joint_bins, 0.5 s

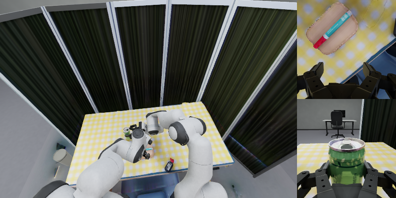R joints -3 40 28 -117 99 123 156, 505 182 125, 4 99 -16, 100 -4 2, 54. L joints -17 -22 -20 -163 -12 142 -32, 286 48 161, 0 0 -100, -64 -77 0, 76. Camera -71 -7 1138, 70 -2 -72, -7 -100 -3

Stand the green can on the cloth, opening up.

127 128 129 128 128 128 128 162 128 128 128 128 128 128 128 229
